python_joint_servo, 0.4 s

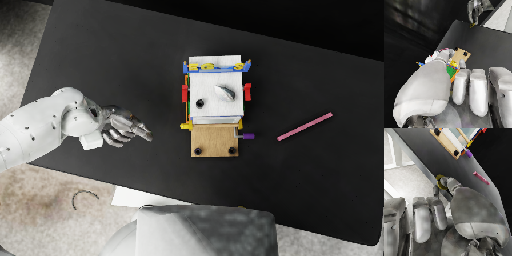R joints -21 -56 45 111 12 -30 15, 159 -130 -1, 72 65 -24, 31 1 95, 16, tips -43 -82 195, -41 -104 194, -24 -78 96, -5 -82 91, 16 -87 80. L joints 61 -64 1 91 -7 24 -30, 319 186 151, -33 -93 -18, 13 14 -98, 27, tips -45 77 196, -44 112 196, -25 77 99, -5 79 94, 14 83 85. Camera 245 48 1012, 15 4 -99, 24 -97 0
right.servo_j([-0.359, -0.985, 0.786, 1.944, 0.209, -0.530, 0.262])
right.gripper.move(0.016)
right.move_thumb(-0.043, -0.082, 0.195)
right.move_index(-0.041, -0.104, 0.194)
right.move_middle(-0.024, -0.078, 0.096)
right.move_ring(-0.005, -0.082, 0.091)
right.move_little(0.016, -0.087, 0.080)
left.servo_j([1.059, -1.118, 0.025, 1.581, -0.124, 0.415, -0.522])
left.gripper.move(0.027)
left.move_thumb(-0.045, 0.077, 0.196)
left.move_index(-0.044, 0.112, 0.196)
left.move_middle(-0.025, 0.077, 0.099)
left.move_ring(-0.005, 0.079, 0.094)
left.move_little(0.014, 0.083, 0.085)

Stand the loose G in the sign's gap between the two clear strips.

right.servo_j([-0.352, -0.983, 0.787, 1.943, 0.209, -0.535, 0.256])
right.gripper.move(0.018)
right.move_thumb(-0.042, -0.083, 0.194)
left.gripper.move(0.028)
left.move_index(-0.044, 0.111, 0.196)
